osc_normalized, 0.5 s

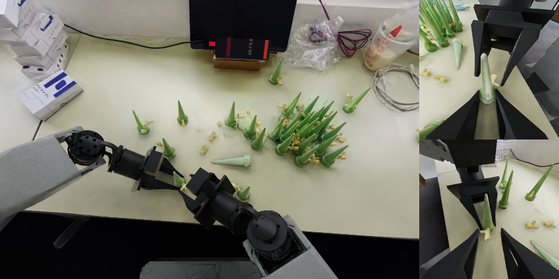R 378 15 35, 52 71 -47, 80 -59 0, 42. L 392 45 14, -23 -83 -50, -96 27 0, 28. Camera 263 -30 530, 43 -1 -91, -1 -100 0

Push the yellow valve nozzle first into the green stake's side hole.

[-0.006, 0.006, 0.008, 0.005, -0.005, -0.001, 0.03, -0.025, -0.006, -0.006, 0.000, 0.000, 0.000, 1.00]
